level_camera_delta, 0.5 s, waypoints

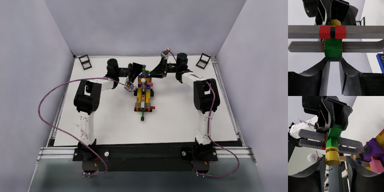R 42 766 614, -100 4 4, 5 94 33, 38. L -10 757 648, 100 -1 -4, 1 100 -2, 20. Camera 961, -1 86 51, 100 1 0

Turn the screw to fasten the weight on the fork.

R504491501635496494500 L500499500500500500497
